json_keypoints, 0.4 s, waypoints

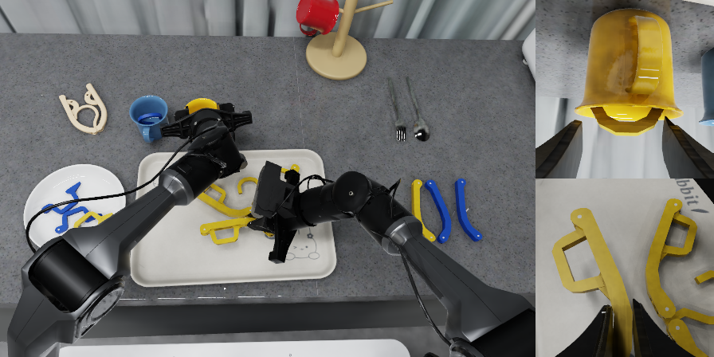R 274 -46 67, 14 66 -74, 97 -24 -3, 12. L 494 50 89, 79 15 -59, -18 98 0, 57. Camera 12 -16 745, 45 -7 -89, -5 -100 6
{"right": {"points": [257.0, -124.7, 155.5, 258.0, -42.1, 67.1, 289.1, -49.6, 66.2]}, "left": {"points": [398.9, 32.6, 159.5, 487.3, 87.9, 88.9, 501.1, 12.7, 88.6]}}

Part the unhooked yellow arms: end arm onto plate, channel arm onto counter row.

{"right": {"points": [257.0, -124.6, 155.5, 263.8, -43.5, 66.8, 283.2, -48.2, 66.2]}, "left": {"points": [364.3, 48.8, 207.5, 451.0, 90.6, 126.1, 465.4, 15.7, 139.9]}}
